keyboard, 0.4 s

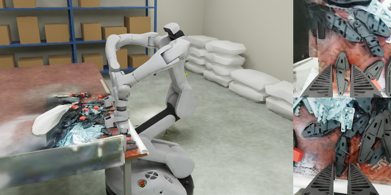R -192 811 1688, -1 100 -1, -41 0 91, 41. L -139 810 1374, 0 100 -1, -34 1 94, 53. Base. Camera 828, 0 34 94, 100 0 0

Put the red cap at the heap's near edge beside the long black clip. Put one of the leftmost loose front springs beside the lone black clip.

R> d5 r3 l1 x1 L> a1 r6 x1
